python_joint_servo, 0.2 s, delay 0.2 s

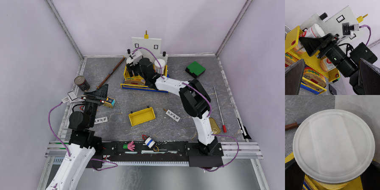R joints 42 125 92 22 4 -1, 489 111 173, 77 60 -21, 62 -79 2, 66. L joints -14 17 13 16 -7 -55, 252 237 288, 97 -11 21, -24 -52 82, 72. Camera -108 16 857, 49 3 -87, 1 -100 -3
right.servo_j([0.725, 2.185, 1.599, 0.381, 0.061, -0.013])
right.gripper.move(0.066)
left.servo_j([-0.248, 0.290, 0.235, 0.277, -0.125, -0.964])
left.gripper.move(0.072)

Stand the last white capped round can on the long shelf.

right.servo_j([0.723, 2.185, 1.598, 0.387, 0.059, -0.013])
right.gripper.move(0.031)
left.gripper.move(0.073)
